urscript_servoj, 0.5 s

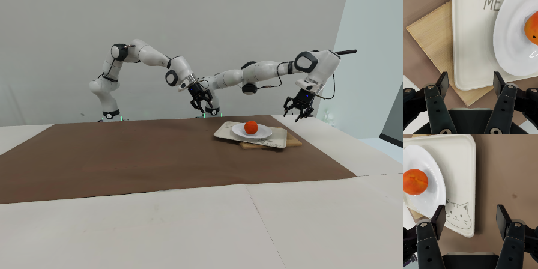R joints 69 34 -14 -88 16 157 79, 432 310 145, 29 50 -82, -41 -71 -58, 64. L joints 26 74 71 -6 -78 56 60, 589 744 128, -23 -29 -93, -44 -82 36, 63. Camera 1493 172 453, -91 9 -40, 10 99 -1
servoj([1.2045, 0.6006, -0.2365, -1.5437, 0.2729, 2.7337, 1.3740]) # right
rq_move(70) # right
servoj([0.4477, 1.2851, 1.2345, -0.1009, -1.3620, 0.9798, 1.0461]) # left
rq_move(73) # left

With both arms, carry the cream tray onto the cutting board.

servoj([1.2047, 0.5683, -0.2320, -1.5864, 0.2732, 2.7322, 1.3597]) # right
rq_move(71) # right
servoj([0.4371, 1.2584, 1.2499, -0.0851, -1.3475, 0.9281, 1.0444]) # left
rq_move(72) # left
